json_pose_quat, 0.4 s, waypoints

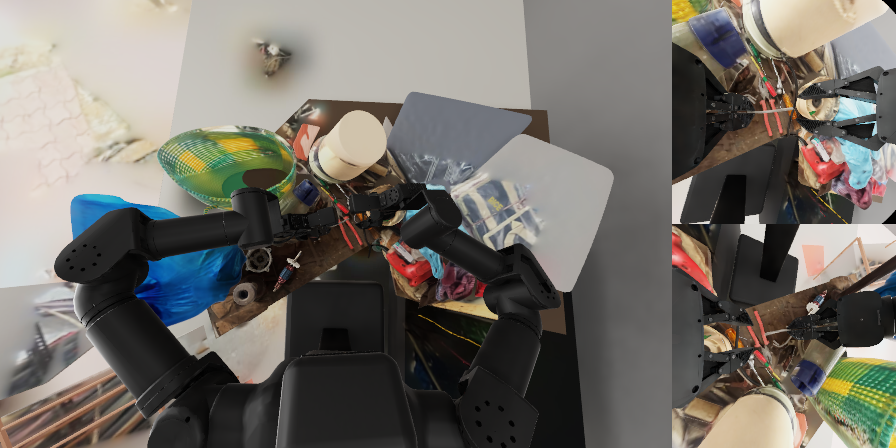R 414 -56 177, -9 40 -91, 98 18 -1, 43. L 371 49 151, 12 -43 -89, -96 -26 0, 4. Camera 263 11 967, 15 1 -99, 5 -100 0
{"right": {"position": [0.414, -0.056, 0.177], "rotation": [0.166, -0.626, -0.751, -0.130], "gripper": 0.043}, "left": {"position": [0.371, 0.049, 0.151], "rotation": [0.138, 0.773, -0.591, 0.185], "gripper": 0.004}}

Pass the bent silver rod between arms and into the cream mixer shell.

{"right": {"position": [0.393, -0.017, 0.190], "rotation": [0.194, -0.592, -0.768, -0.148], "gripper": 0.044}, "left": {"rotation": [0.139, 0.773, -0.591, 0.185], "gripper": 0.000}}
